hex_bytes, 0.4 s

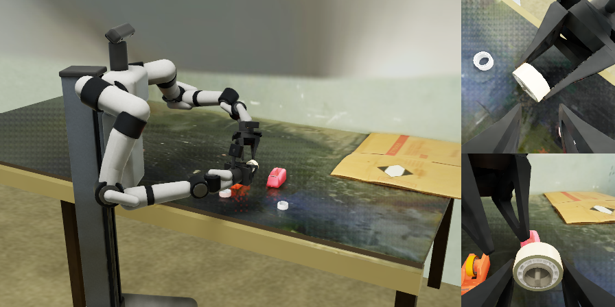R 72 691 1756, 59 0 81, 81 -2 -59, 41. L 63 670 1797, 4 74 -67, -98 -10 -17, 35. Camera 830, 0 34 94, 100 0 0

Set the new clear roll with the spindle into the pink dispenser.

7E29698F754E80B7F7FFF8F065E87C8B24717449A2
